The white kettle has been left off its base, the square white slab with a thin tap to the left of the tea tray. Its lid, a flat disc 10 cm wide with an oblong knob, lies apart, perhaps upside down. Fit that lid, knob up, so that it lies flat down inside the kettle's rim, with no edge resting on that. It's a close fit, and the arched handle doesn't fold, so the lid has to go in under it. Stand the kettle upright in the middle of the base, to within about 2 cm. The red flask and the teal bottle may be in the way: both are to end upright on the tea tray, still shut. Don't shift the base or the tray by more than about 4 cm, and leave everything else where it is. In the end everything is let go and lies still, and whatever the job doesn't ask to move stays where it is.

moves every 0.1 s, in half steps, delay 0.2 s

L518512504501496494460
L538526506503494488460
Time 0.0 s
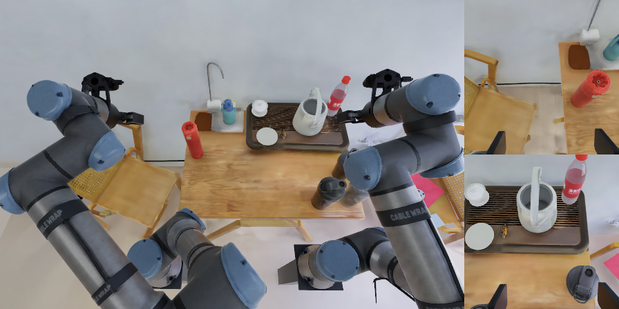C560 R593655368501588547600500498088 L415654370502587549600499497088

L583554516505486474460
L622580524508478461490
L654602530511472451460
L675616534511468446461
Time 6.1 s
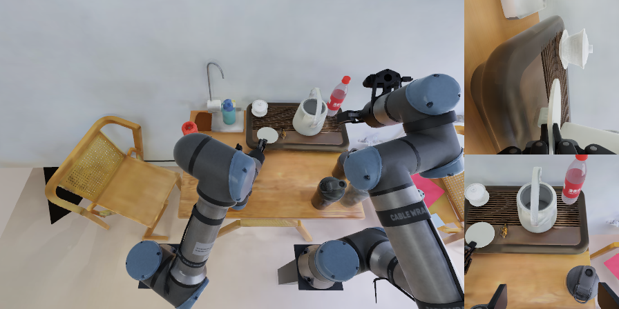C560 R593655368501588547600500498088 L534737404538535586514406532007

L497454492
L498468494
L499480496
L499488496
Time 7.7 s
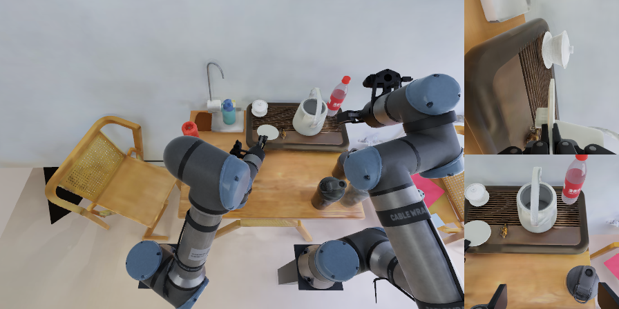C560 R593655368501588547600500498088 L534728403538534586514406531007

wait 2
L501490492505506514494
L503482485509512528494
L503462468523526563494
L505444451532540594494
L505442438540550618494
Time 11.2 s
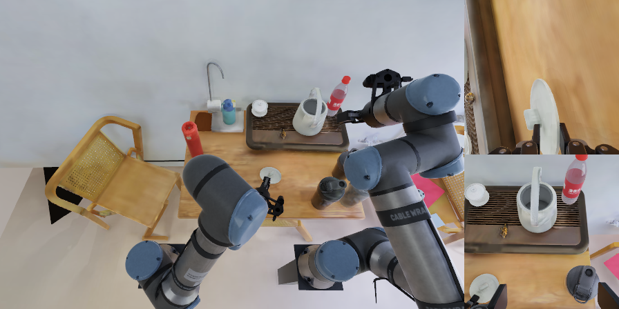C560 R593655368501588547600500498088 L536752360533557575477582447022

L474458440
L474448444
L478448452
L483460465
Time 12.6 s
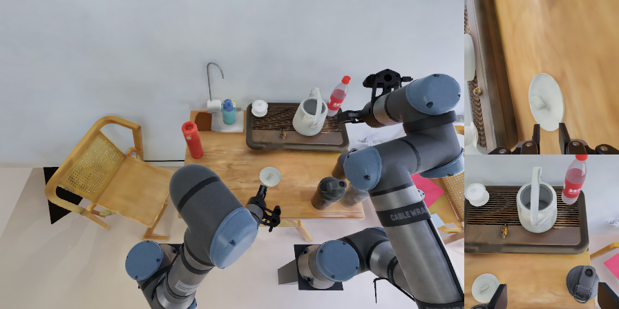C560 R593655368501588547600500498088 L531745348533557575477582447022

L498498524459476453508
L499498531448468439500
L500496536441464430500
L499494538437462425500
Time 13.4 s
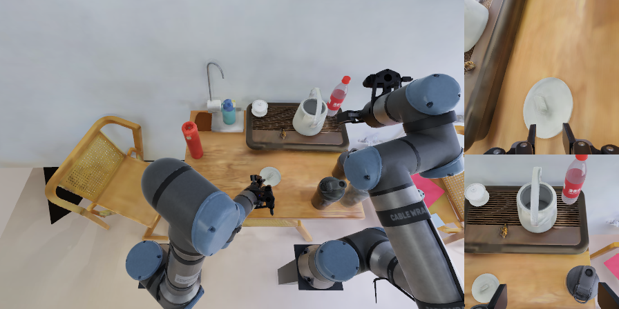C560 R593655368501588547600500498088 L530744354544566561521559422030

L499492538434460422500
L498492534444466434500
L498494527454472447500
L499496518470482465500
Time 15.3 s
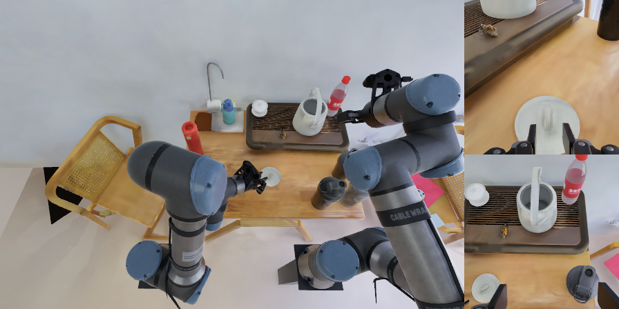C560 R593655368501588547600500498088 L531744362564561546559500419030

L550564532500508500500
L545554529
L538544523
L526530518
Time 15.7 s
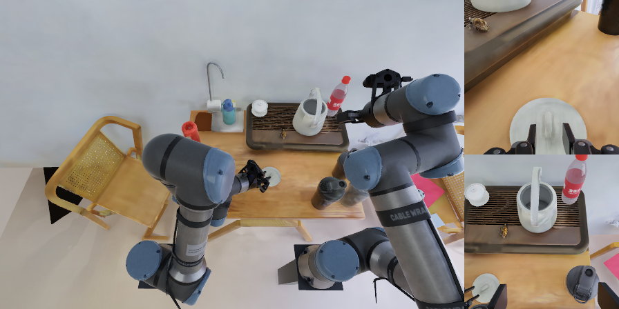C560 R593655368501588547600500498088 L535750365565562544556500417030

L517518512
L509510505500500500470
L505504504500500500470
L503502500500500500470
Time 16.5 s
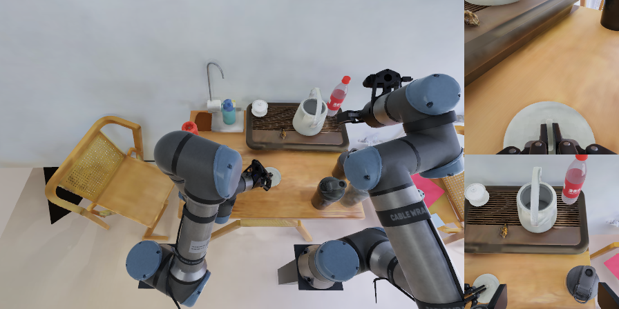C560 R593655368501588547600500498088 L540755368566562543555500417009

L500500500500500500492
L500490500
L500480500
L502448509500502500492
L505420516501506502492
L512384541501512502492
L519356564501520502492
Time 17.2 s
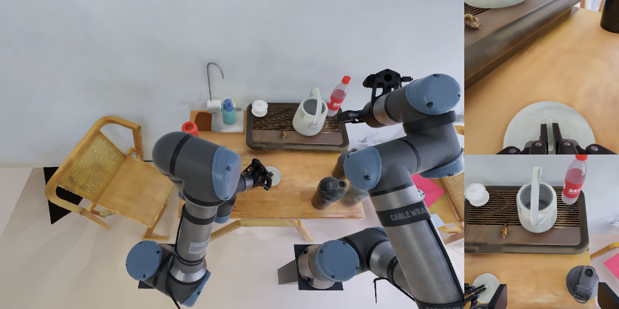C560 R593655368501588547600500498088 L540753369566562543555500417009

L527346590501528502492
L534342610500534503492
L539346629500538503492
L542352639500542503492
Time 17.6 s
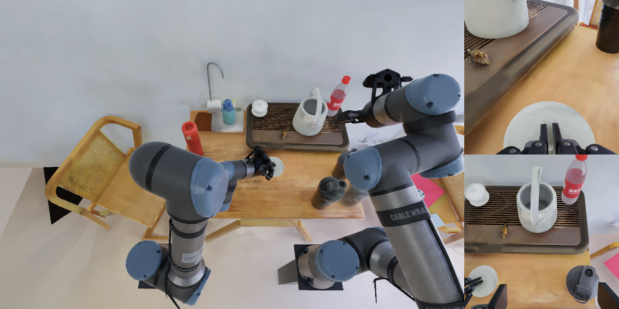C560 R593655368501588547600500498088 L543739376568562538549500413009

L545358650500544503492
L547364656498546501492
L548370660498548501492
L549376665498548501492
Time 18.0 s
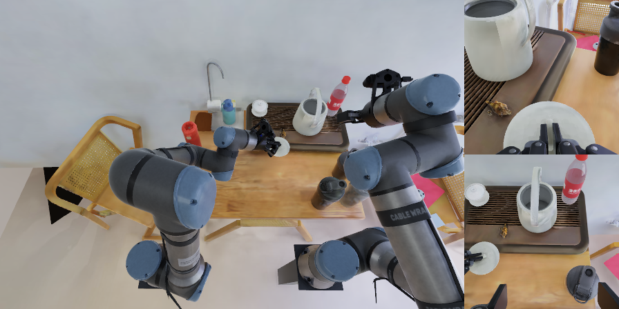C560 R593655368501588547600500498088 L547724390572564528536500407009

L549390665500550503492
L550400666500550503492
L555438657500548503492
L561472648500544503492
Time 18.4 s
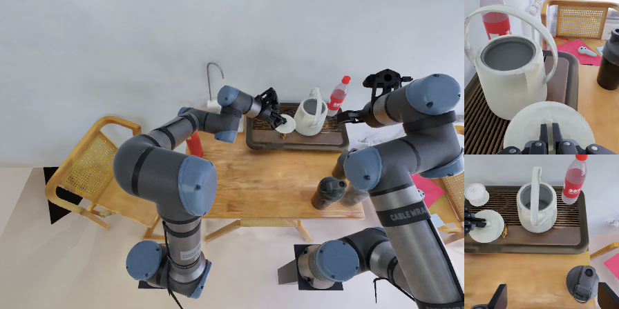C560 R593655368501588547600500498088 L554707412576565511514500401009

L580498607499534506492
L599514573500524510492
L598516538500514510492
L588514516500508510492
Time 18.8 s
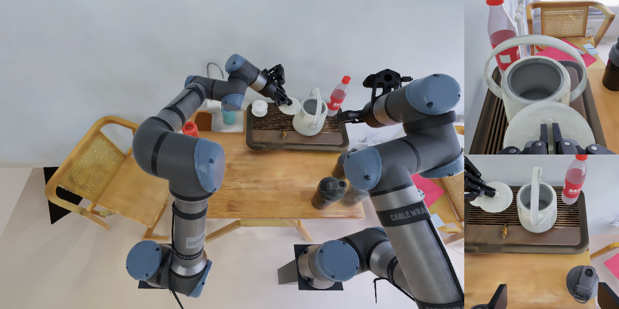C560 R593655368501588547600500498088 L561702430575566497496500400009

L562510505501504507492
L538506501
L520502500
L510502500
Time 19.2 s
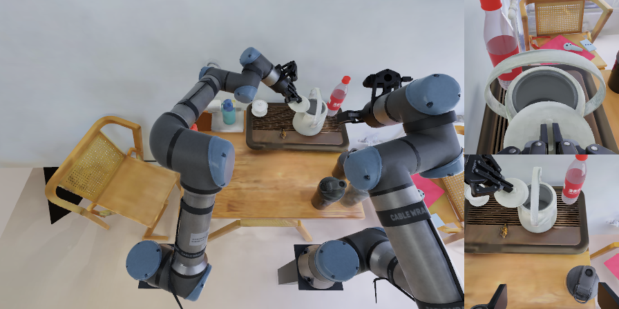C560 R593655368501588547600500498088 L572704433572569493491500400009

L503500500
hold
hold
hold
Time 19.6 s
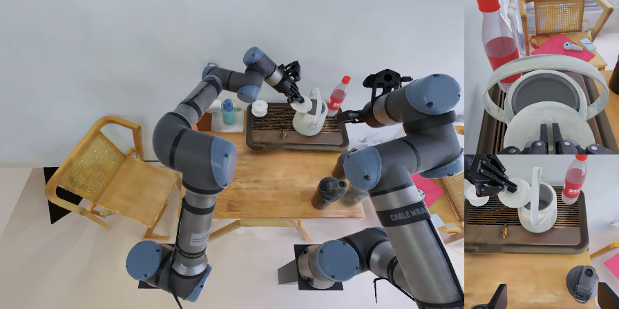C560 R593655368501588547600500498088 L574704433571570493491500400009

hold
L524502499
L549506498500498503492
L570506496501498504492
L586508494501498507492
L579508494502500506492
L569508495
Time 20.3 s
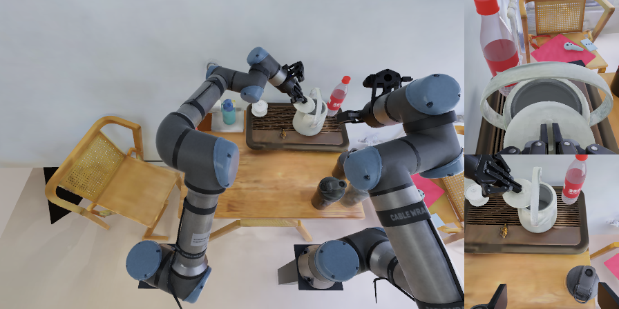C560 R593655368501588547600500498088 L578704433571570493491500400009

L551510494
L535512496
L523512497
L514512499
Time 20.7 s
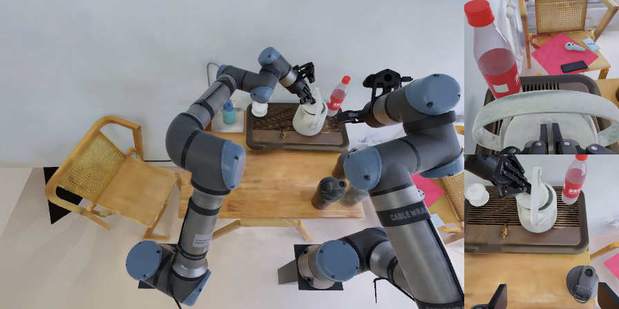C560 R593655368501588547600500498088 L587706432569572494491500400009

L510510500499500498492
L510508500499500496492
L507506499499500493492
L509504498500500490492
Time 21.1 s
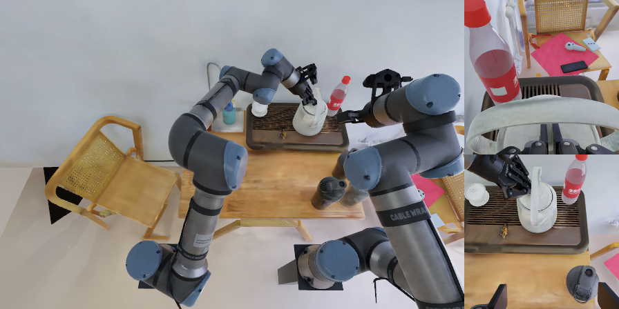C560 R593655368501588547600500498088 L589707432569572494491500400009

L504508499497500487492
L500510500498500484492
L500512500497500480492
L497512500498500478492
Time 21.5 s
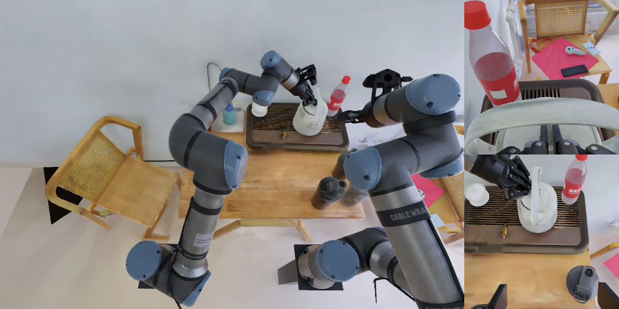C560 R593655368501588547600500498088 L590708432572569494491500400009

L499510498499500483492
L499508498499500488492
L500506500499500493492
hold
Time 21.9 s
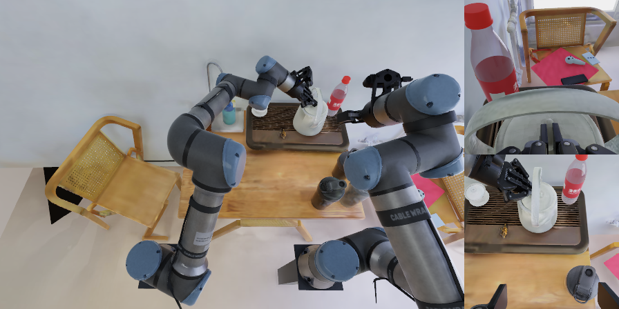C560 R593655368501588547600500498088 L590709432577564493491500400009

hold
hold
hold
hold
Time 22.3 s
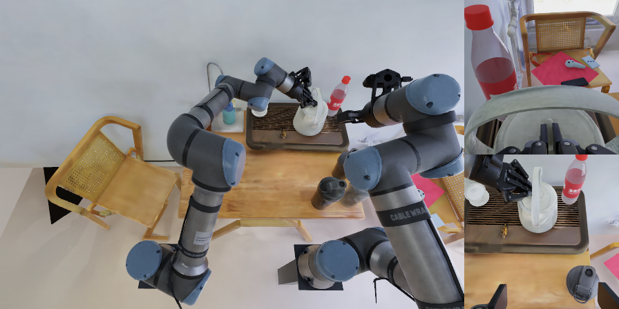C560 R593655368501588547600500498088 L590709432579561493491500400009

hold
hold
L499502498498500501516
L499502498498500501516
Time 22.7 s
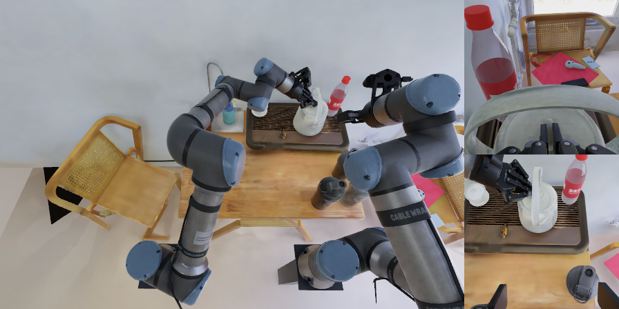C560 R593655368501588547600500498088 L590709432579561493491500400009

L499502498498500501516
L499500498498500501516
L474492502500500500514
L448480505
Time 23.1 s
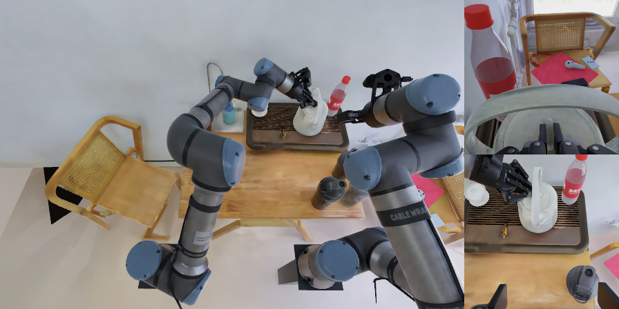C560 R593655368501588547600500498088 L590709432579561493491500400018

L411466508
L381450509
L354454491500494500540
L337460472500490500540
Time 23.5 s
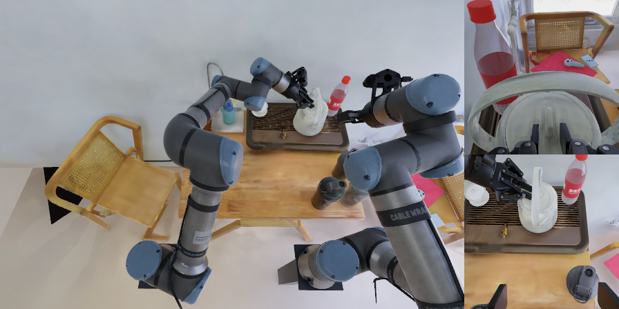C560 R593655368501588547600500498088 L584708432579561492491499400025

L325478438502480499540
L321494409502474499540
L318506388502470499540
L317514374502466499540
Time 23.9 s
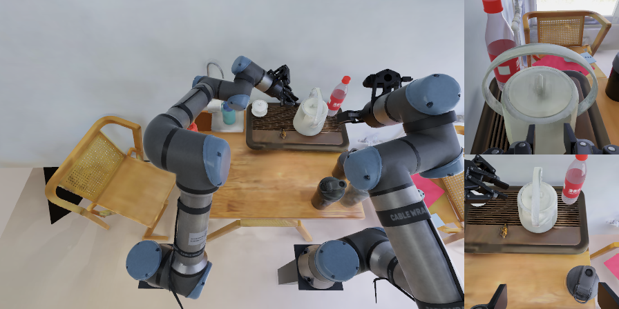C560 R593655368501588547600500498088 L566704430579561495495499400040

L316518367502464499526
L316522364502464499523
L317522361502464499520
L317524361502464499509
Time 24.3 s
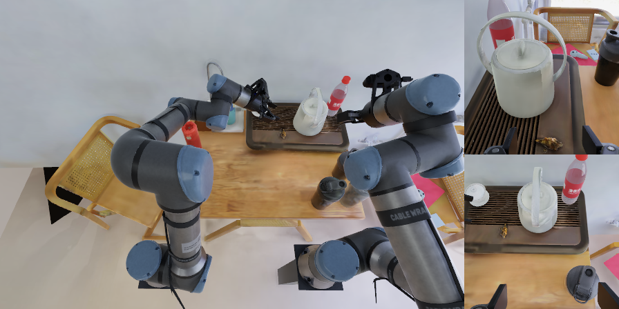C560 R593655368501588547600500498088 L543706416579561506508499400073

L317524361502462499500
L317526361502462499500
L318526363502462499500
L318526363502464499500
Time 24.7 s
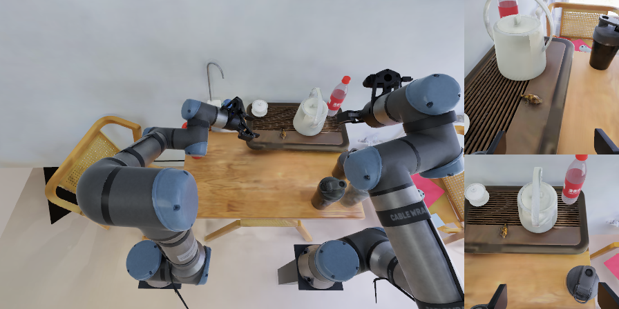C560 R593655368501588547600500498088 L521709399577561518524499403087

L320526369502464499500
L319528374502464499500
L322528390502464499500
L321528403502466499500
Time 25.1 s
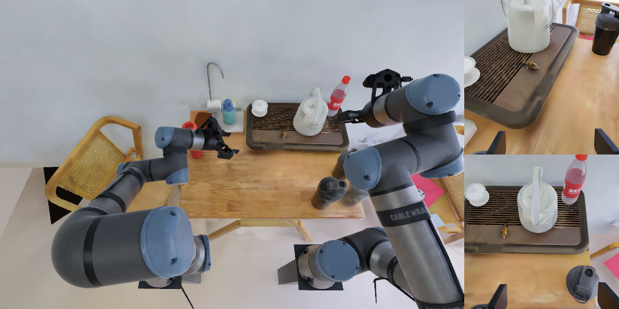C560 R593655368501588547600500498088 L498712383574560530538500408088

L324526429502466499500
L322526450502468499500
L323522490502470499500
L322520524502474499500
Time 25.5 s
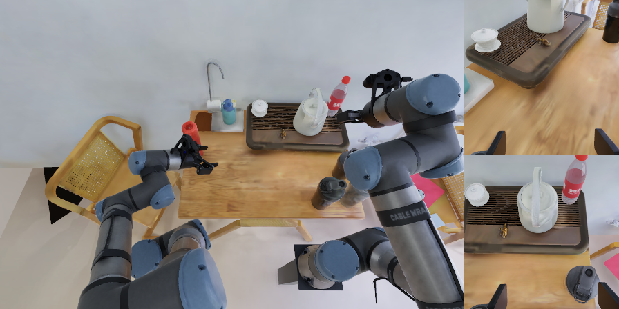C560 R593655368501588547600500498088 L476715371569560541551500414088

L322518564502476499500
L320514594503478500500
L344512595502482499500
L369510589503486500500
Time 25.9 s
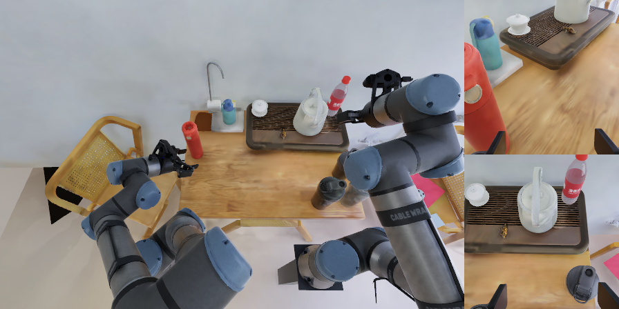C560 R593655368501588547600500498088 L455718373564559549561500421088

L411506564501490502500
L445504540500494500500
L470502523
L484500512
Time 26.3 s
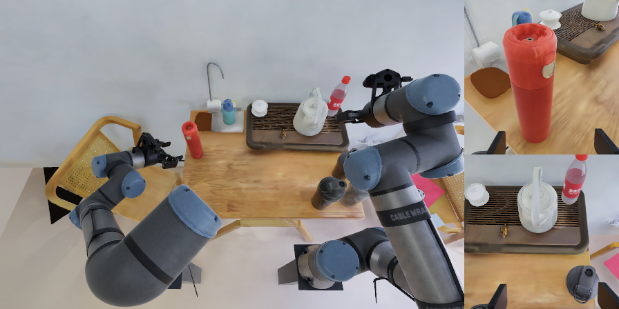C560 R593655368501588547600500498088 L439719383561559553566500425088

L492498506
L495498504
L497498502
hold
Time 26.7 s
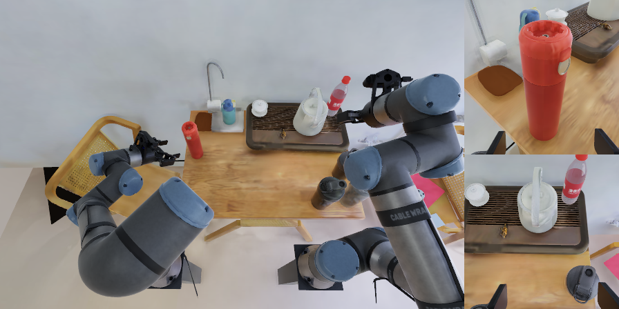C560 R593655368501588547600500498088 L436720385561559554567499426088

hold
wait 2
L512508509
L522516518
L548532539
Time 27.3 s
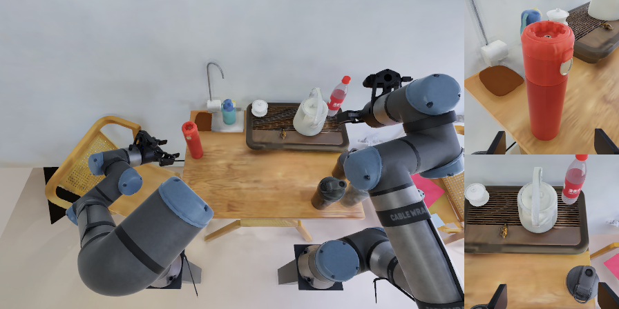C560 R593655368501588547600500498088 L436720386560559554567500426088

L570544557
L586544572
L595540581
L589532573
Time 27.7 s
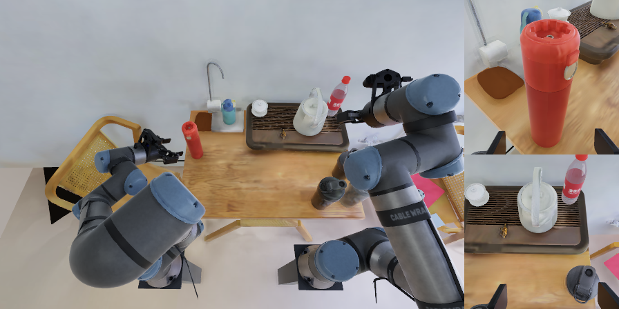C560 R593655368501588547600500498088 L440722390560559554567500426088

L578524561
L553514542500500500460
L535510526500500500460
L518506514500500500460
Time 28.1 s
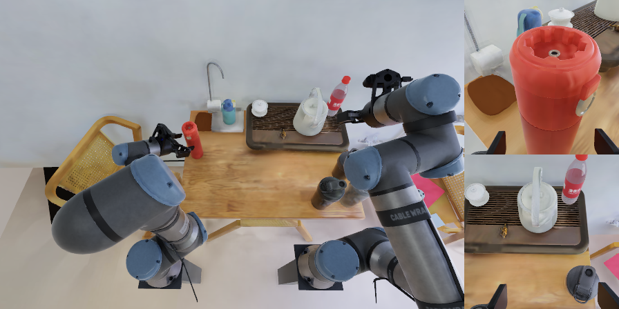C560 R593655368501588547600500498088 L450726399560559554567500426088

L511504507
L505502504500500500460
L503500500500500500460
L502484499500500500460
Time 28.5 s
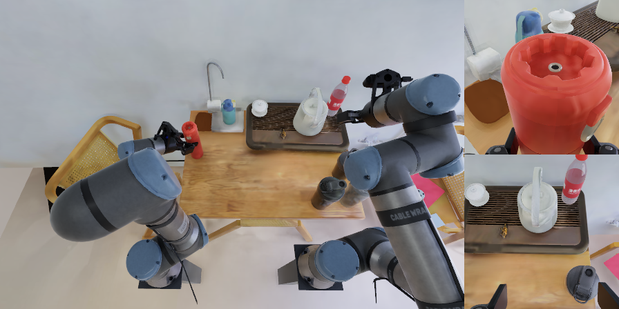C560 R593655368501588547600500498088 L453727401560559554567500426065

L502468499500500500460
L506436501500500500460
L510410503
L525392509
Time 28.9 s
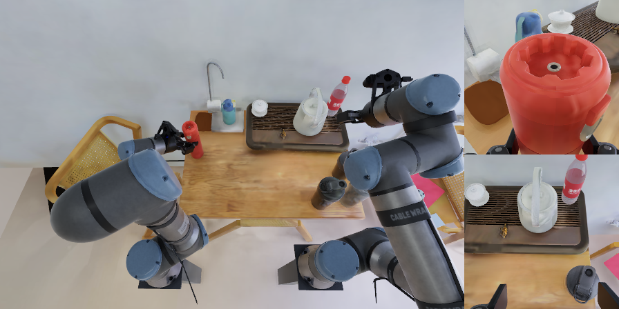C560 R593655368501588547600500498088 L453726401560559554567500426064

L541382514
L544396514
L541412514
L529440508
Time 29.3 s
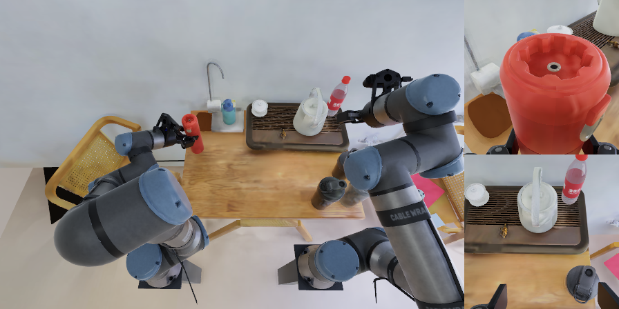C560 R593655368501588547600500498088 L456714402560559554567500426064

L518462504
L510478503
L506488501
L502494499
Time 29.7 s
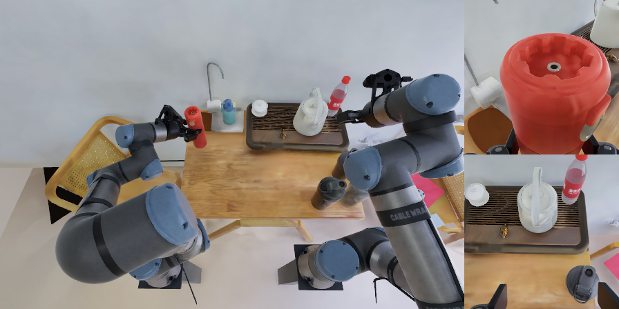C560 R593655368501588547600500498088 L460706404560559554567500426064

hold
hold
hold
hold
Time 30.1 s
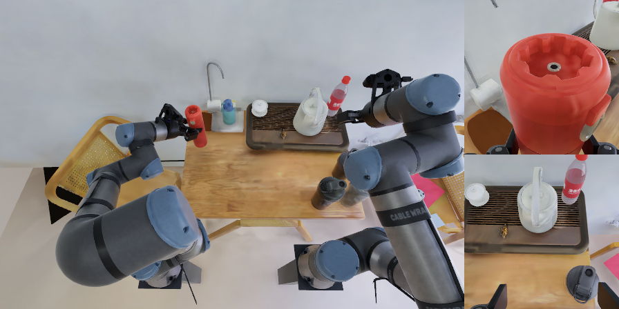C560 R593655368501588547600500498088 L460705404560559554567500426064

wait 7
L521498507
L540494512
L587486524
L628480535
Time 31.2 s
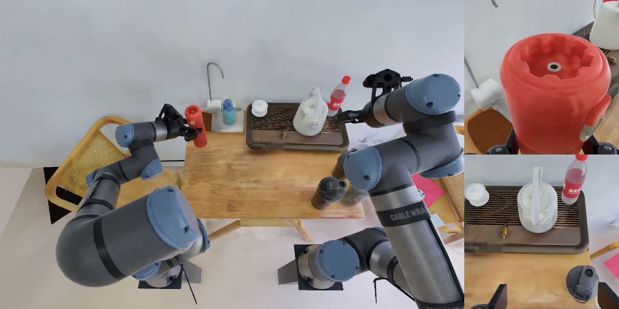C560 R593655368501588547600500498088 L461705404560559554567500426064

L663474544
L688470550
L700468553
L708466554
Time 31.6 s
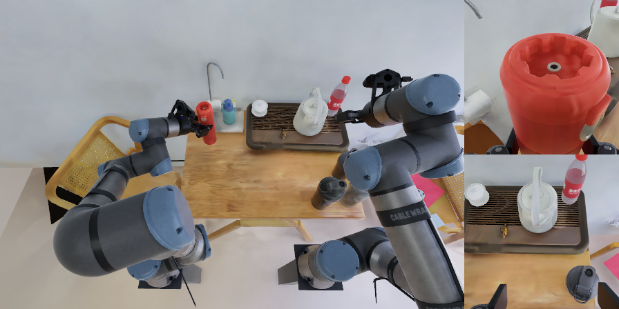C560 R593655368501588547600500498088 L471704407560559554567500426064

L711466554
L711466554
L712468556
L711470557
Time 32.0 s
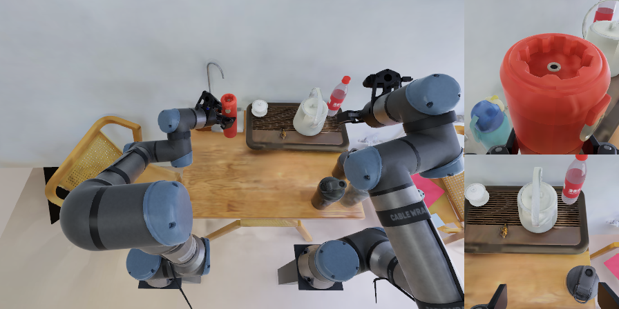C560 R593655368501588547600500498088 L498700414560559554567500426064

L706476561
L703482563
L693498570
L686514577
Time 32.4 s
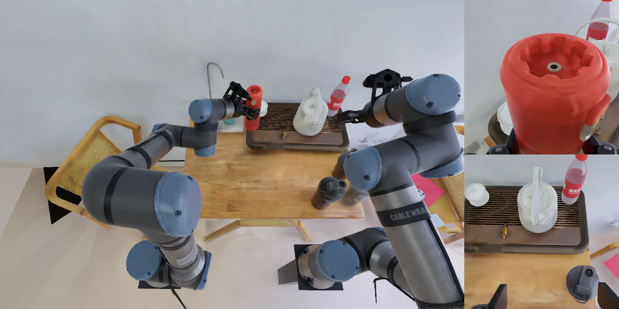C560 R593655368501588547600500498088 L523696421560559554567500426064

L663544586
L642572595
L602586580
L569592560
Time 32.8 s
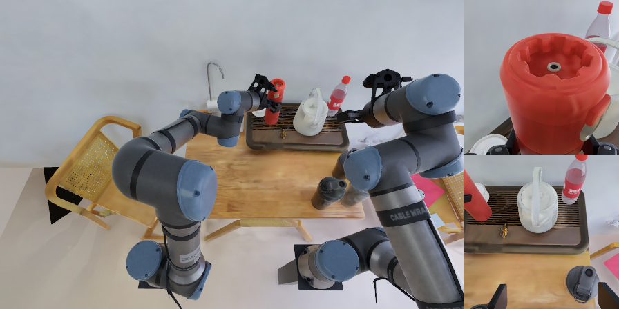C560 R593655368501588547600500498088 L545698430560559554567500426064

L542578538
L522564521
L511542511
L505526506
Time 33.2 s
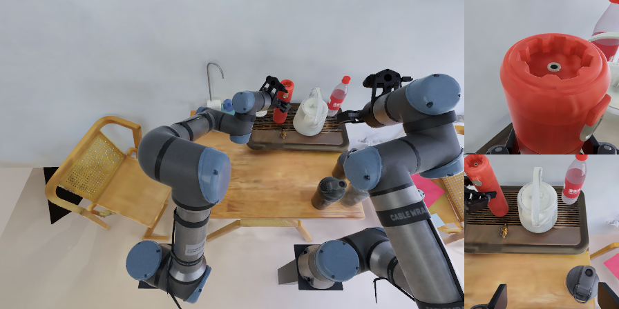C560 R593655368501588547600500498088 L555708438560559554567500426064

L502512503500500500524
L501504502500500500524
L501500502500500500524
L500500500500500500524
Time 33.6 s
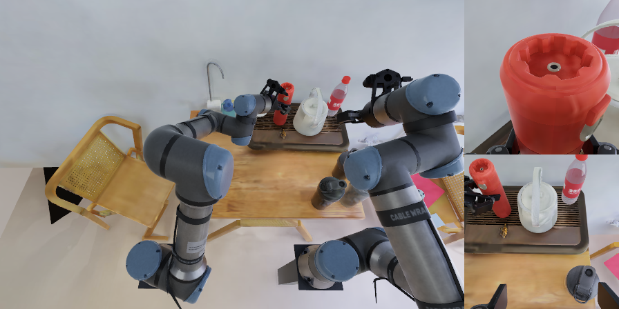C560 R593655368501588547600500498088 L556713439560559554567500426064

L500500500500500500524
L500498500500500500510
hold
hold
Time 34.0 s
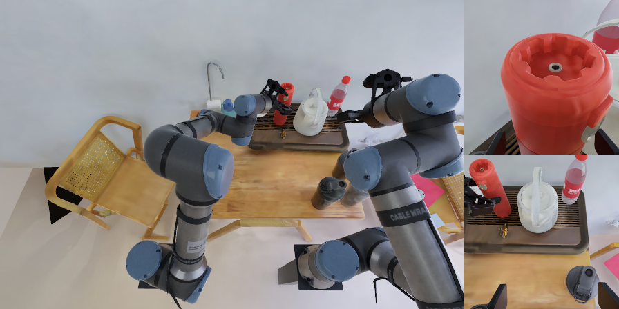C560 R593655368501588547600500498088 L556713439560559554567500426088

L489494489
L477490480
L450482458500498500500
L425474439500496500500
L394490438500476500500
L370510439498456501500
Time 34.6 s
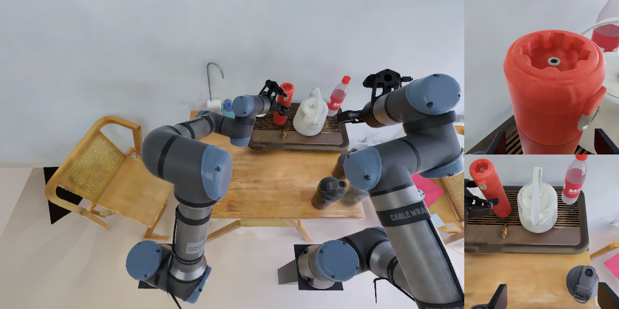C560 R593655368501588547600500498088 L554712437560559554567500426088

L345542453497430502500
L326566465497410502500
L315584473496396501500
L310594477496386501500
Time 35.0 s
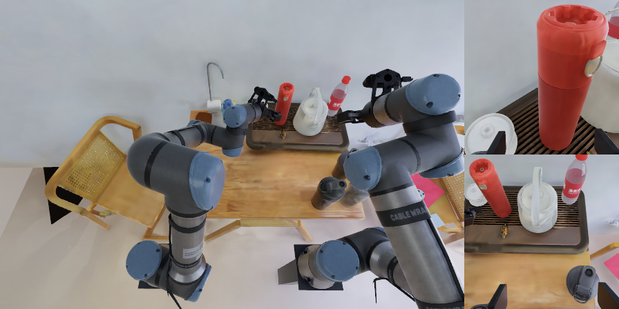C560 R593655368501588547600500498088 L539713430550560562578499437088

L307596480496382501500
L307602480496382501500
L336588480497400502500
L364572481498416501500
